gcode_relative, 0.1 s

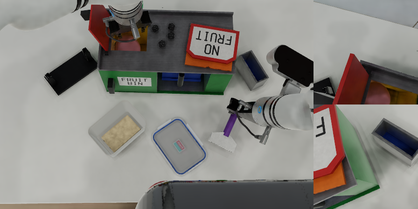R 323 -142 74, 30 16 -94, -39 -88 -27, 15. L 490 95 159, 29 2 -96, 25 -97 5, 47. Camera 101 44 791, 32 -1 -95, -2 -100 0

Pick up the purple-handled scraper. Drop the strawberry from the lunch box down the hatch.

T1 G91 G1 X3.0 Y11.5 Z10.1 A3.7 B-5.8 C0.1 S0.0
T2 G91 G1 X-4.1 Y-0.3 Z15.6 A-1.6 B1.7 C2.2 S46.6
